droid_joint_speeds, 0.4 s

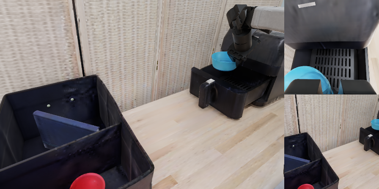R joints -27 111 107 -49 33 54, 403 -275 210, 20 -72 -66, -97 -5 -23, 4. Camera -9 461 491, 72 -48 -50, -54 -84 2

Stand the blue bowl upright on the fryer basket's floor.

[-0.02, 0.00, -0.03, 0.05, -0.01, -0.02, 1.00]
